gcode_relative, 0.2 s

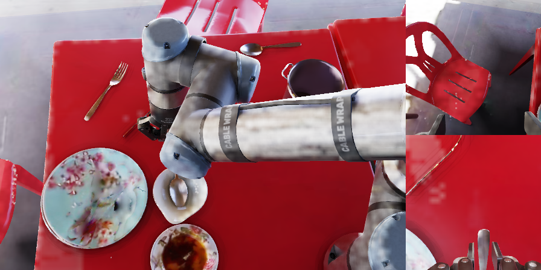R 390 -111 69, -9 3 -100, -19 -98 -1, 23. L 373 439 430, 47 -1 -88, 0 -100 1, 88. Camera 1 -5 875, 42 -19 -89, -35 -93 4

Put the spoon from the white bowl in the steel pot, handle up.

T1 G91 G1 X-0.1 Y-0.5 Z0.4 A-0.2 B0.0 C0.0 S0.0
